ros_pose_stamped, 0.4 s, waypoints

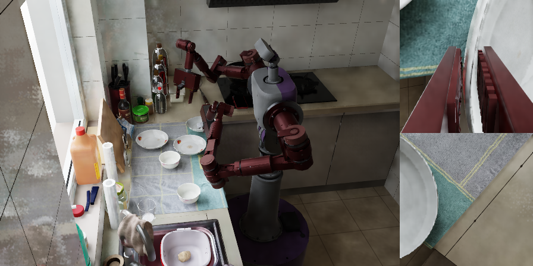R 391 -406 170, 18 21 -96, 65 -76 -5, 92. L 290 -234 62, 9 -55 -83, 14 -82 55, 7. Camera 511 1558 1278, -9 -82 -56, -99 11 0
right_pose: {position: {x: 0.3912, y: -0.4063, z: 0.1698}, orientation: {x: -0.930, y: -0.341, z: -0.121, w: 0.071}}
right_gripper: {position: 0.0920}
left_pose: {position: {x: 0.2903, y: -0.2345, z: 0.0619}, orientation: {x: 0.954, y: 0.079, z: 0.024, w: 0.288}}
left_gripper: {position: 0.0075}

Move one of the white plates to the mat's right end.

right_pose: {position: {x: 0.3912, y: -0.4062, z: 0.1699}, orientation: {x: -0.929, y: -0.344, z: -0.119, w: 0.072}}
left_pose: {position: {x: 0.3731, y: -0.2493, z: 0.0879}, orientation: {x: 0.957, y: -0.027, z: -0.005, w: 0.290}}
left_gripper: {position: 0.0000}
